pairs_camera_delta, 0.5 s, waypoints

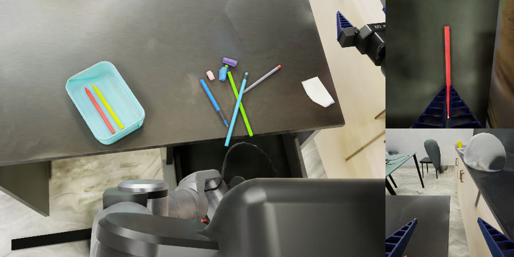R 357 -244 841, -20 -76 61, 98 -14 14, 103. L 82 243 1103, 16 33 93, 17 92 -36, 7. Camera 1160, 6 -37 -93

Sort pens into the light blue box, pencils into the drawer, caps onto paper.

L: position x=+2 y=-8 z=-16 grip=+7
